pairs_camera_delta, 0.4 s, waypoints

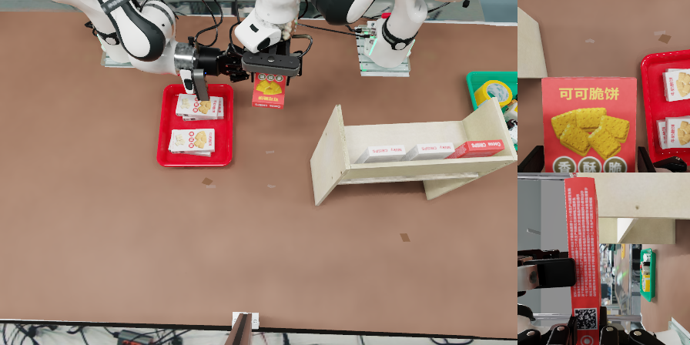R 5 -287 845, 99 11 -3, -1 33 95, 22. L 30 -240 821, -2 40 92, -99 -11 2, 89. Camera 1045, 1 -32 -95

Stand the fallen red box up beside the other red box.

R: position x=+0 y=+0 z=+1 rotation rx=-3.4 ry=-0.4 rz=+0.1 grip=-1 | L: position x=+2 y=-23 z=-49 rotation rx=+1.1 ry=+3.9 rz=+10.6
